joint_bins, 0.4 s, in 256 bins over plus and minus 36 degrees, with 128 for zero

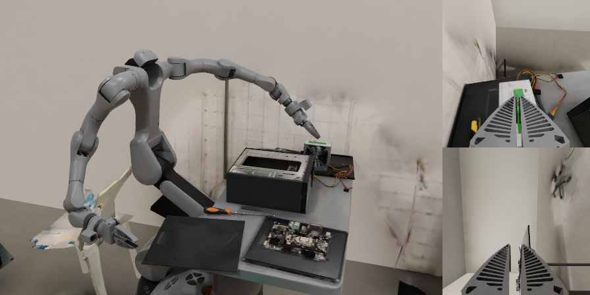R joints -127 1 43 -70 89 -33 59, 214 -532 37, 96 -27 0, 0 0 -100, 20. L joints -5 60 115 -51 -93 22 -18, 756 528 194, 72 -7 -69, -10 -99 -1, 5. Camera 955 -1606 884, -32 88 -34, 94 34 0

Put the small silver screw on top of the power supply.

128 128 128 128 128 128 128 44 134 124 128 134 127 124 126 3
